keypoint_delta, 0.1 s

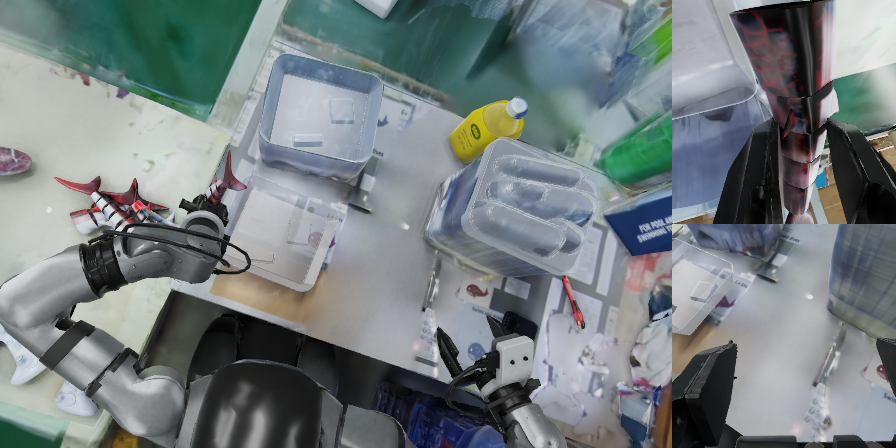R 308 631 -36, -20 59 78, 98 5 21, 80. L -92 722 167, 1 79 62, -90 -26 34, 25. Camera 843, 16 97 18, 99 -16 0

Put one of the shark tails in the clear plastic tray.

R500500500 L524502508538485515489476528
